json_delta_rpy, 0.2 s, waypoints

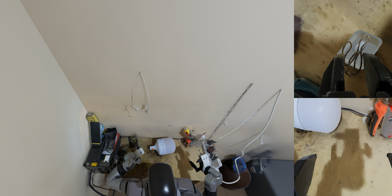R 170 -275 182, 73 33 -60, 37 -93 -7, 81. L 231 146 68, 28 -25 -93, -88 -46 -13, 20. Camera -97 63 1097, 69 -1 -72, -3 -100 -1

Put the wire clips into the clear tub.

{"right": {"position": {"x": 0.0, "y": -0.2, "z": 0.1}, "rotation": {"roll": -0.1, "pitch": 0.0, "yaw": 0.0}}, "left": {"position": {"x": -1.4, "y": 2.0, "z": -1.8}, "rotation": {"roll": 0.3, "pitch": 0.4, "yaw": 0.6}, "grip": 0.20}}
